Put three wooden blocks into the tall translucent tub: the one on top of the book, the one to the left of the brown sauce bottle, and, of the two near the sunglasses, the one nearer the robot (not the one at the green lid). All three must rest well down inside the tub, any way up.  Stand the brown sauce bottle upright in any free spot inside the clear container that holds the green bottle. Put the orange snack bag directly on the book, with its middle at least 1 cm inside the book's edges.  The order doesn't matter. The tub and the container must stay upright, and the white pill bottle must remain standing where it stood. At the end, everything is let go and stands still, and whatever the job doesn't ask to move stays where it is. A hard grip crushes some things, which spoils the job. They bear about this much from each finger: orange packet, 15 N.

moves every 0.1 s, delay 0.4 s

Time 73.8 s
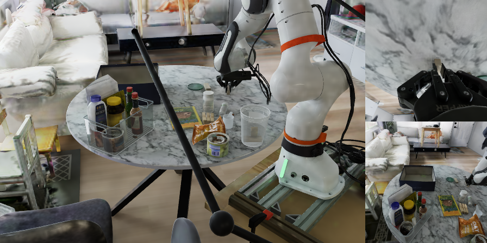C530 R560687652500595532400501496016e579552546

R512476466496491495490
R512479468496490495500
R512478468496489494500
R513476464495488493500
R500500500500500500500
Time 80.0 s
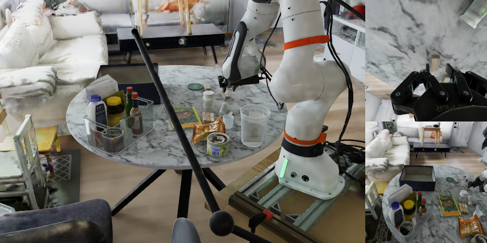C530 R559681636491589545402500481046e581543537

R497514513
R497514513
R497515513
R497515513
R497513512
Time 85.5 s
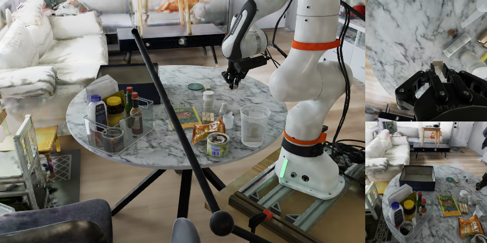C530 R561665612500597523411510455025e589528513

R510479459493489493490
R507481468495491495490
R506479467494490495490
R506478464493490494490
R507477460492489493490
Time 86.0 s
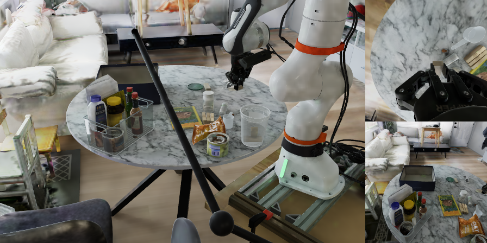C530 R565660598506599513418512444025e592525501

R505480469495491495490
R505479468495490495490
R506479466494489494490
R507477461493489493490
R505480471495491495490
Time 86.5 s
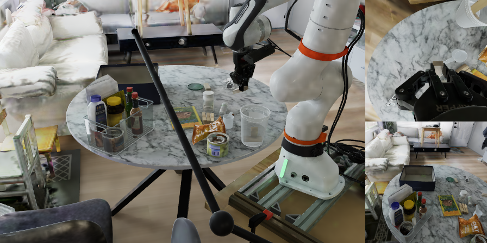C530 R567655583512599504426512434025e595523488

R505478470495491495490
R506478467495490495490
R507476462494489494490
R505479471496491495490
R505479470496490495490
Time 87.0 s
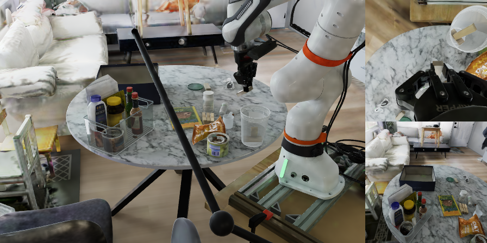C530 R570649570520598497434511426025e598524477

R506479467494489494490
R507478463493488493490
R505481472495491495490
R504484474496491495490
R505487477496491495490
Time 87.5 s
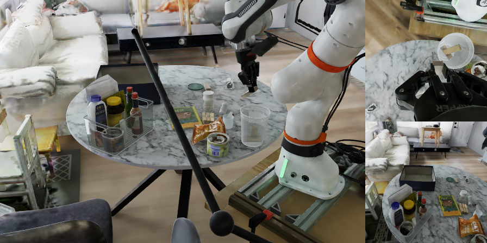C530 R572644556527596491443508418025e603526466

R504489478496491495490
R503490482496492495490
R502491486497493496490
R501491491498494497490
R500495495499495497490
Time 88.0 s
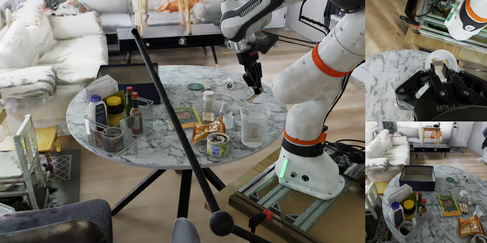C530 R574640543535592485453504412025e608528459

R500497498499495497490
R499500499499495497490
R499501500498495497490
R499502500498496497490
R498500502499496497490
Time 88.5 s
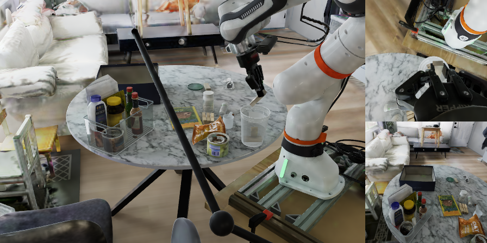C530 R576640537540590483460501409025e610530457

R497498504499497498490
R496497506
R496496507
R496495508
R496495508
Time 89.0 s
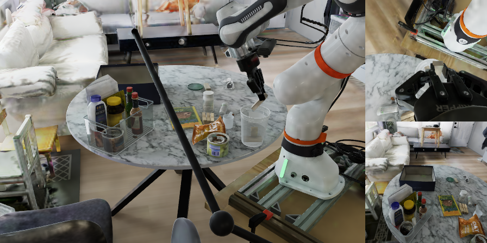C530 R577642534543589482463499407025e610529457

R496495508
R497495507
R498496506
R501497505
R502498503
R503499502
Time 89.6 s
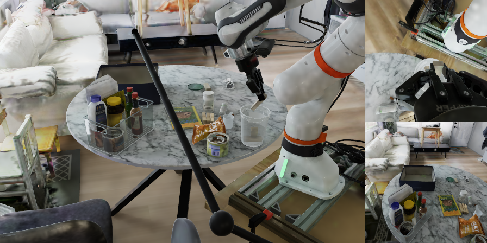C530 R576642534543588483465499406025e609529458

R503499500
R503499500
R502499500
hold
hold
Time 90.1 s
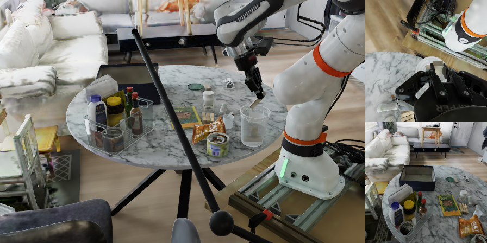C530 R575641536543588483465499406025e608528459

R501511501
R501523502
R501536503
R501544504
R501545503
R500540502
R499534502
R499528502503502500490
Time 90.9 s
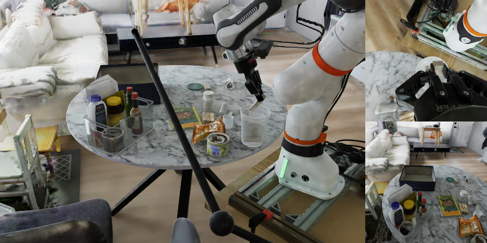C530 R575645536544588483466499406025e606527461

R499524502503502500490
R500521501503502500490
R500519500503502500490
R500518500503502501490
R500518500503502501490
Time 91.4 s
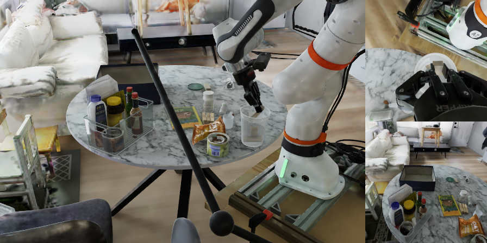C530 R576656537545588482466498406025e601525470

R501517500503501501490
R501514500503501500514
R501511499503502500505
R501509499503502500505
R500508500503502501500
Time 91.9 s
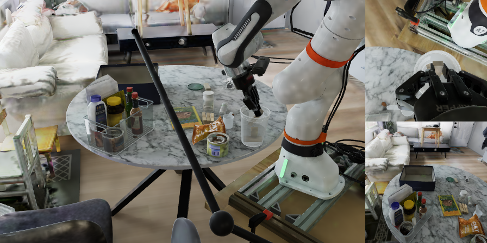C530 R575660537544588482466498406025e599524474

R500508500503502501500
R500507500503502501500
R501507499
R501505499
R501502499
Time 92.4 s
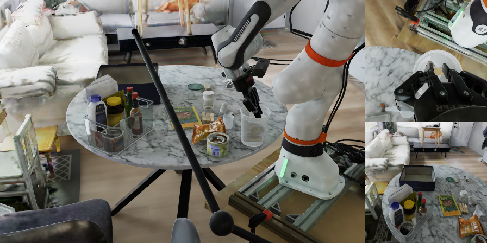C530 R575662537545588482466498406030e598524475

hold
hold
hold
hold
hold
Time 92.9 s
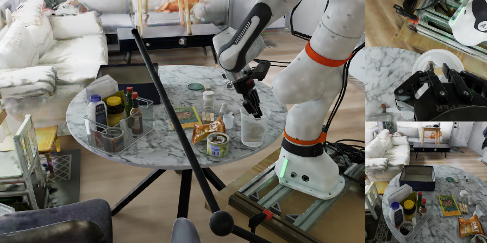C530 R576664537544588483464500407030e598524475

hold
R497488501500499501500
R495477502
R482464505502496505500
R470453507502493508500
R458466506503491511540
R451483503502490512540
R452499500501490512540
R451511500501490513540
R450517502500490513538
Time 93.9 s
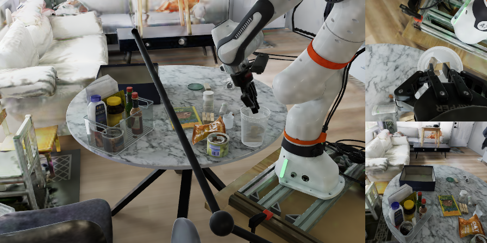C530 R571656541541590489467503406031e600525471

R451521501500490512530
R451524501500490512521
R450525500500489512513
R452525500500490512500
R456525499500490511500
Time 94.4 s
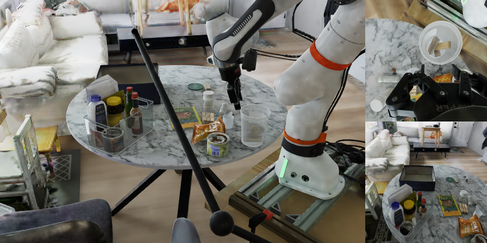C530 R555655545528596501478507403072e602525470

R461524499499491510500
R467522498499492508500
R473520498499494507500
R477517498499494506500
R483512497499495504500
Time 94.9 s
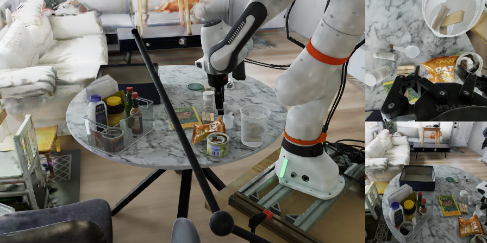C530 R539662548514599509489511401089e597524478

R487512497499496503500
R490511497499496502500
R491512497499496502500
R492513497500496502500
R493513498500496502500
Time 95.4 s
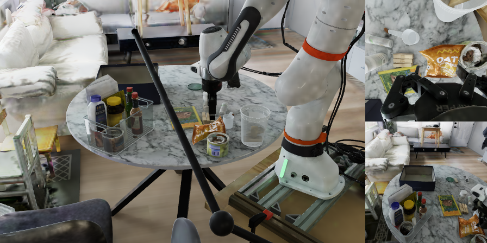C530 R531668549505599511494512401089e592523485

R494513498500496502500
R496510498
R498508498
R499506499
R500504499
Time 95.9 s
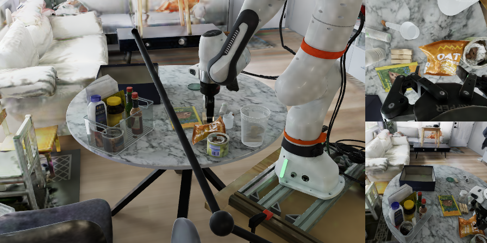C530 R528670549501599513497513401089e590524488

R500504499
R500504499
R500503499
R500503500
hold
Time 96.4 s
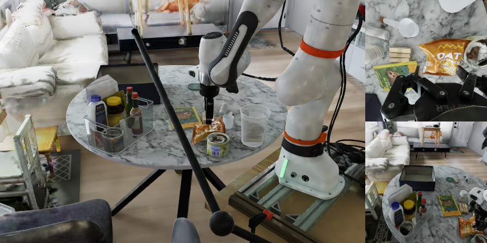C530 R527672549500599513498513401089e588524490

hold
hold
hold
hold
hold
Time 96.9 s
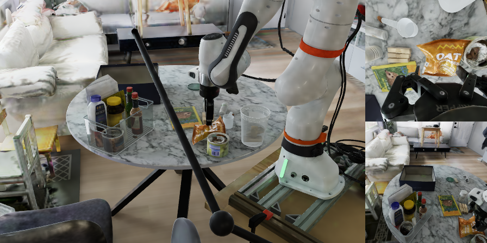C530 R528673549500599512499512401089e588524491

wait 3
R500506496497500500500
R501513491495500500500
R501520490494501500500
R500524491495501500500
R499520494496502501500
R499519497497502501500
R500517500
R500516502
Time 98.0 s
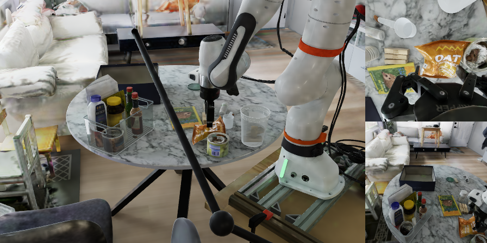C530 R528676547501600510500510400089e586524493

R500513502
R500512502
R500511502
R500512502
R501512502
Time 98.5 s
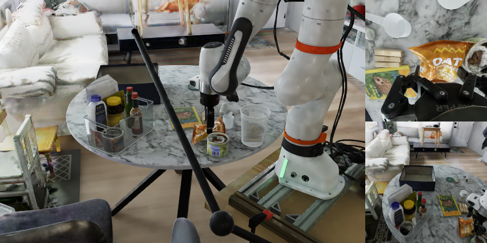C530 R528682546500600507501507400089e582526499

R501510501
R501507501
R501504501
R501502501
R501502502
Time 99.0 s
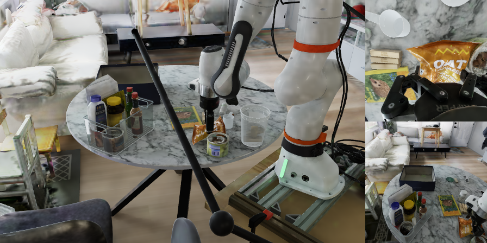C530 R528685546500600507501507400089e580527503

hold
hold
R499501498
R498500498
R498499498500499499470
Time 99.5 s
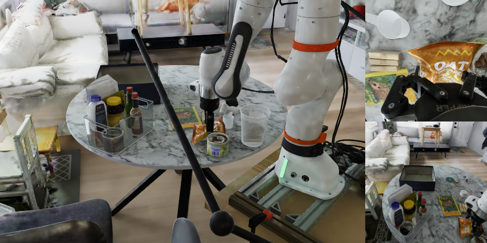C530 R528686547500600507499507400089e579528505

R499499499500499499470
R500499499500500499472
R501500500500500499482
R502500500500500499491
R502500500
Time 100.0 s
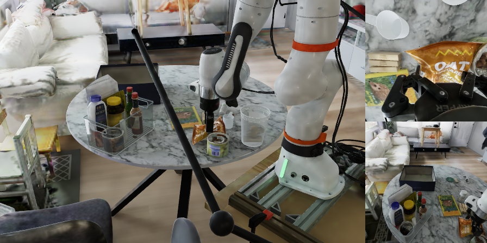C530 R528687547500600507498507400081e579528506

R502500500
R502500499
hold
hold
hold
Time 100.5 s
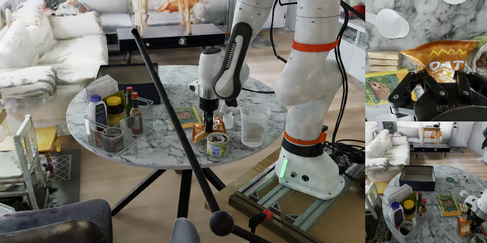C530 R527687547500600507499507400058e579528506

hold
hold
hold
hold
hold
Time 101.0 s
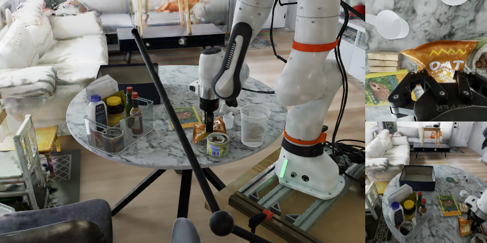C530 R528687546500600507499507400058e579528505

R500486500
R500473501
R493461511
R486453521
R480462531
R477475536
R479488533
R479497536
R478503540
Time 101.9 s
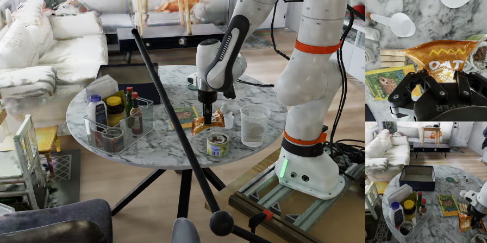C530 R526678551502600507497507400058e582526500

R479505539
R477507543
R476507545
R478507542
R479508541
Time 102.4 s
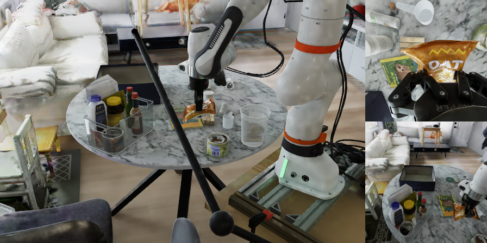C530 R518671562501600509497509400058e581526501

R481509537
R483510533
R486510529
R489509524
R491510520
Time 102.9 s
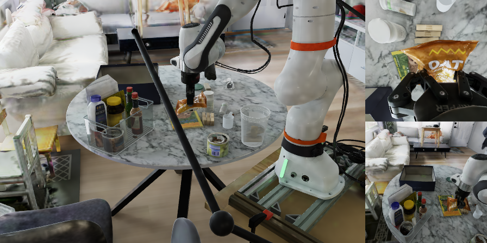C530 R510671576501600508497508400058e576530511

R494511516
R495512514
R496512512
R496512512
R496512512
